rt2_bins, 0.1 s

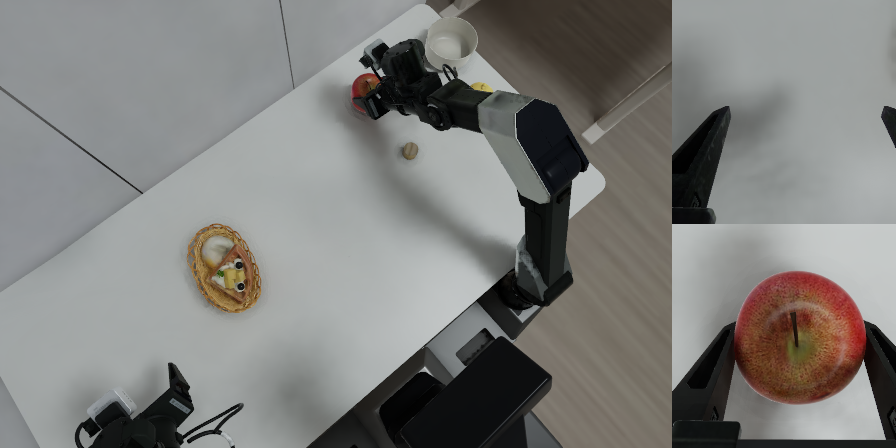R 516 -341 54, 71 -1 -70, -1 -100 0, 70. L 298 316 132, 71 3 -71, 4 -100 0, 91. Camera 173 33 839, 20 -16 -97, -63 -77 0

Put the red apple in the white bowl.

0 128 128 135 128 129 128 174 128 128 128 128 128 128 1
